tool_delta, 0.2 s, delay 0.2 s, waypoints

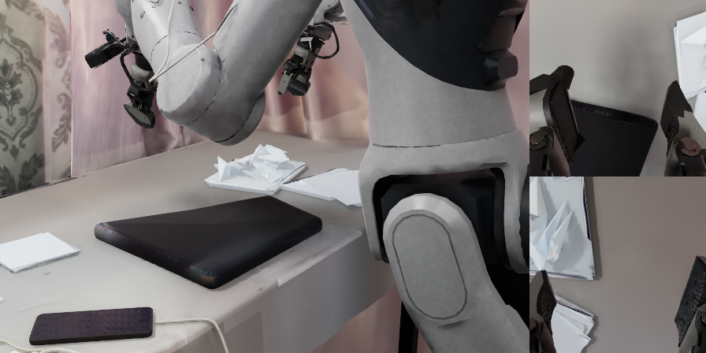R 54 292 1617, -41 91 -2, 35 18 92, 88. L -202 259 1233, -8 88 46, 56 -34 75, 56. Camera 451, 0 30 96, 100 0 0

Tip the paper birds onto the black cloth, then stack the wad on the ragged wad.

R501506493497500500501 L476543542498490494469
